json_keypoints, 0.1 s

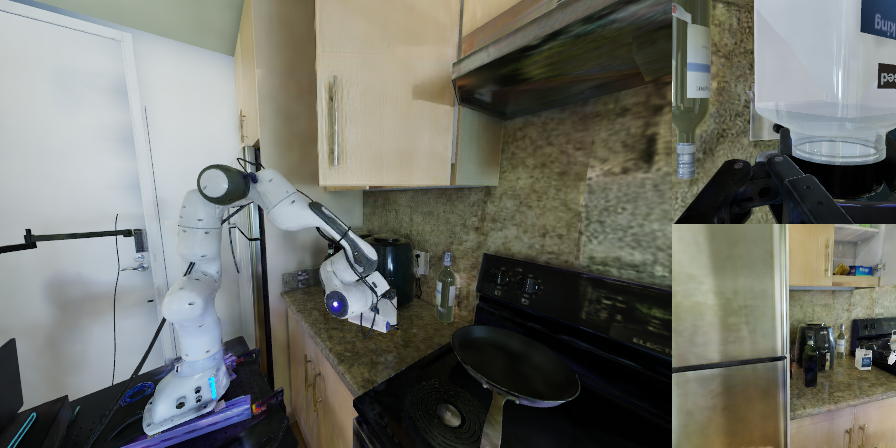R 590 -228 197, 91 30 -27, -32 95 -2, 55. Camera -41 -739 563, 61 78 -14, 79 -61 -1
{"arm": {"points": [480.0, -263.9, 229.5, 601.7, -263.3, 197.8, 577.5, -192.0, 195.9]}}

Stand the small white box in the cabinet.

{"arm": {"points": [491.1, -208.2, 307.3, 605.4, -182.2, 276.2, 592.3, -149.1, 276.3]}}
